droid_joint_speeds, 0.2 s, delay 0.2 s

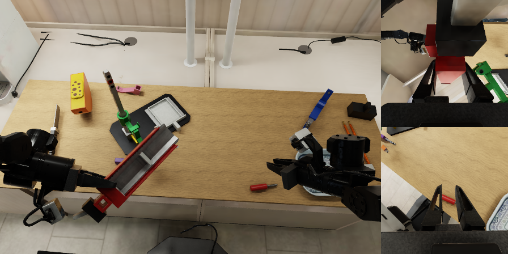R joints 7 100 -34 -14 30 -13, 322 -201 168, 51 57 -64, 58 -78 -24, 19. L joints 3 105 -48 44 -67 -147, 220 189 228, 1 -92 -39, 42 36 -83, 38. Camera 40 -6 774, 53 4 -85, 7 -100 0

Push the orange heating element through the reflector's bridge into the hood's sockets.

[-0.34, 0.06, 0.00, 0.02, 0.18, -0.16, 0.79, 0.00, 0.00, 0.00, 0.00, 0.00, 0.00, 0.70]
